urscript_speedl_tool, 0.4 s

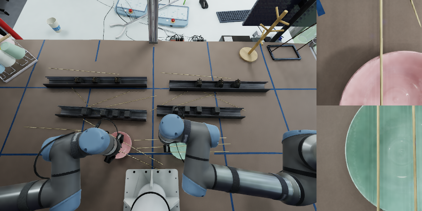R 52 742 102, 0 100 0, 3 0 -100, 24. L -183 742 55, -1 100 0, 39 0 92, 24. Camera 808, 2 93 37, 100 -2 0

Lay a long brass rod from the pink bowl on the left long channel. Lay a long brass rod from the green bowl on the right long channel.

speedl(in_tool([-0.001, 0.000, -0.002, 0.00, 0.00, 0.00]), a=5) # right
rq_move(192) # right
speedl(in_tool([0.000, 0.000, 0.000, 0.00, 0.00, 0.00]), a=5) # left
rq_move(191) # left
